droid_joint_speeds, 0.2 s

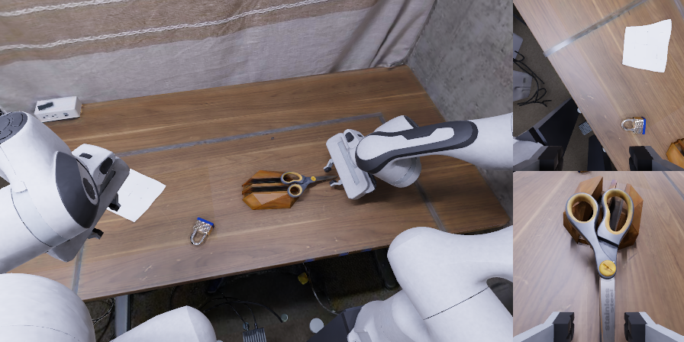R joints -78 52 54 -143 -20 161 -64, 442 -256 42, 8 60 -80, 98 8 15, 37. L joints 18 -46 -2 -166 -7 119 6, 283 317 302, 1 -7 -100, 85 -52 5, 48. Camera -42 76 889, 54 -11 -84, -19 -98 0

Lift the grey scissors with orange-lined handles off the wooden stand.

[0.12, 0.04, -0.09, 0.01, -0.02, 0.12, 0.03, 0.52, -0.33, 0.51, -0.44, 0.13, -0.58, 0.41, -0.78, 0.39]
